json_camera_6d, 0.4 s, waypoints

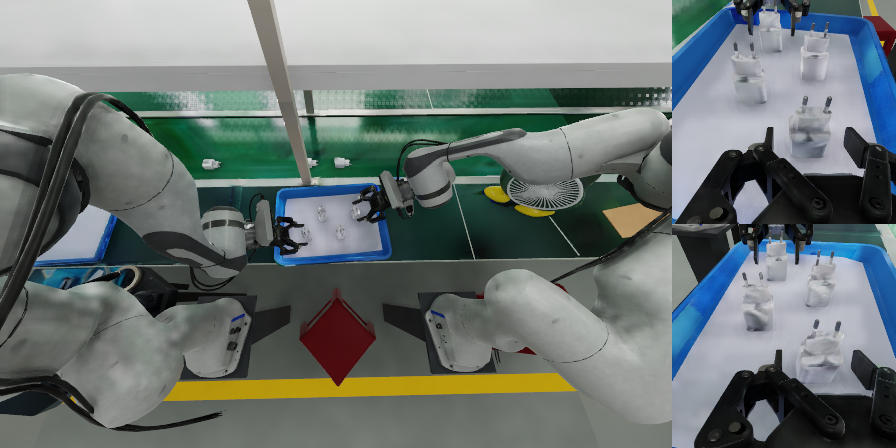R 81 -49 751, -84 36 40, -22 -91 36, 72. L -121 41 716, 83 1 56, 24 90 -36, 72. Camera 723, 0 -36 -93
{"right": {"position": [0.081, -0.049, 0.751], "rotation": [-0.491, -0.212, -0.845, -0.221, -0.908, 0.356], "gripper": 0.072}, "left": {"position": [-0.121, 0.041, 0.716], "rotation": [0.511, -0.427, -0.746, 0.237, 0.904, -0.356], "gripper": 0.072}}

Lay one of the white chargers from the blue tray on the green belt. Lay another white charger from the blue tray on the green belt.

{"right": {"position": [0.083, -0.048, 0.758], "rotation": [-0.498, -0.200, -0.844, -0.229, -0.908, 0.350], "gripper": 0.029}, "left": {"position": [-0.118, 0.042, 0.722], "rotation": [0.503, -0.425, -0.753, 0.244, 0.905, -0.348], "gripper": 0.028}}
